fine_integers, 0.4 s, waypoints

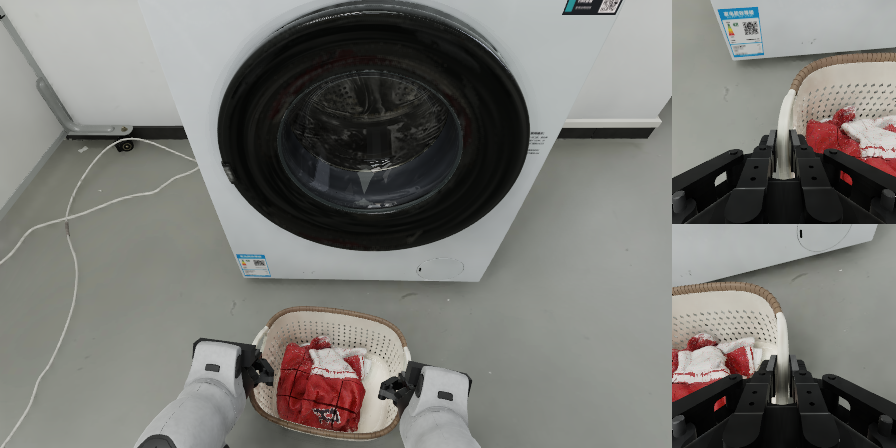R 902 -91 167, 64 5 -77, -13 -97 -18, 10. L 940 201 169, 67 -9 -74, -12 -99 1, 11. Camera 659 21 934, 62 3 -79, 3 -100 -2
90217,-9139,16720,-28247,2850,-10156,1039,93958,20079,16937,28791,-1670,11141,1086

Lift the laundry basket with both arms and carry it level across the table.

89828,-6277,28544,-28362,2691,-10067,32,93642,22930,28742,28721,-1818,11276,5
